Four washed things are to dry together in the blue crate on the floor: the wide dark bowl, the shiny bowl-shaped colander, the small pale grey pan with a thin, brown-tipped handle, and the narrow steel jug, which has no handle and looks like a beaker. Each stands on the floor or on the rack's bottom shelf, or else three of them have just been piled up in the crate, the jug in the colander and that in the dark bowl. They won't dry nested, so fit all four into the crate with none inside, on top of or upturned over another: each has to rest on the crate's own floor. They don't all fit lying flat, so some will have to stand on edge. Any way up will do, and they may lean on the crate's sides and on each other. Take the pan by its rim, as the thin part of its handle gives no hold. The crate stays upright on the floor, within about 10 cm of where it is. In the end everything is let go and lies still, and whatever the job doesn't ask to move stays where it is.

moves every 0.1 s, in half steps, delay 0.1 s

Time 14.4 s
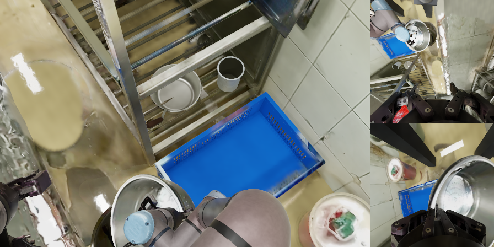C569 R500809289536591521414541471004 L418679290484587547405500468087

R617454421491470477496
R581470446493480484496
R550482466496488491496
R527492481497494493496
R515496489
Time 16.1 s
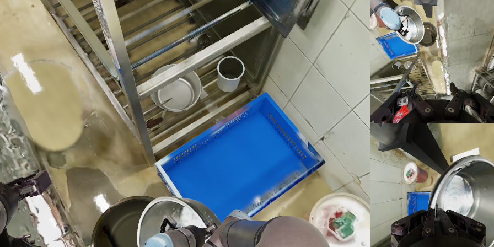C569 R517802279544587523425549457004 L418679290484587547405500468087

R481508619507490506496
R483508654509488504496
R493510685512486503496
R509508713514484501496
R529508735517482498496
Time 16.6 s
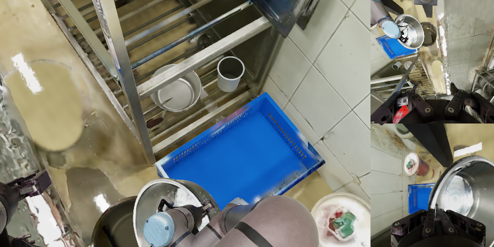C569 R514803297540587528426549455004 L418679290484587547405500468087

R556508752520482494496
R552506695516486493496
R578504699519488490496
R604502700520490484496
R638502714521490478496
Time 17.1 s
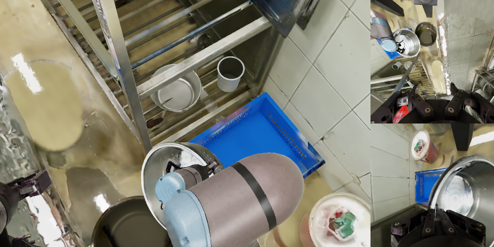C569 R520805330539583539431555453004 L418679290484587547405500468087

R617500669516492481496
R642500666517494477496
R665500654516496473496
R694500652515498466496
R719500641514500462496
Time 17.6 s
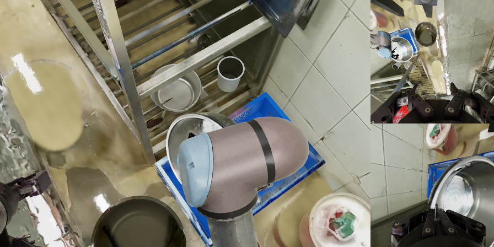C569 R540805357546574548439566456004 L418679290484587547405500468087

R677500602511500468496
R681500582509502467496
R679500563507504467496
R685500552505506466496
R682500539503506466496
